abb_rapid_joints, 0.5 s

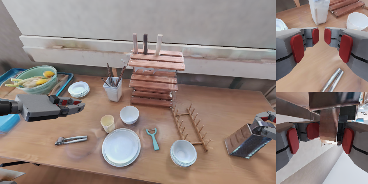R joints -72 47 -29 52 82 -118 -89, 408 -519 210, 65 73 -23, -75 66 1, 0. L joints -106 -81 92 -126 -37 95 17, 536 303 159, 58 -50 -65, -66 -75 -1, 21. Torso joints 58. Base. Camera 78 -1 714, 71 0 -71, -1 -100 0
T_ROB_R: MoveAbsJ [-72.1,46.6,-29.4,52.1,82.3,-118.0,-88.9], vmax, fine, tool0;
T_ROB_R: g_MoveTo 0.0;
T_ROB_L: MoveAbsJ [-106.3,-81.4,91.5,-125.8,-37.2,95.5,17.4], vmax, fine, tool0;
T_ROB_L: g_MoveTo 21.3;
Set_torso [57.8];
Set_base [0.0,0.0,0.0];

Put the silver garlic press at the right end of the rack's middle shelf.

T_ROB_R: MoveAbsJ [-72.2,46.5,-29.7,50.8,82.2,-117.6,-89.8], vmax, fine, tool0;
T_ROB_L: g_MoveTo 24.1;
Set_base [-0.2,-0.2,0.0];
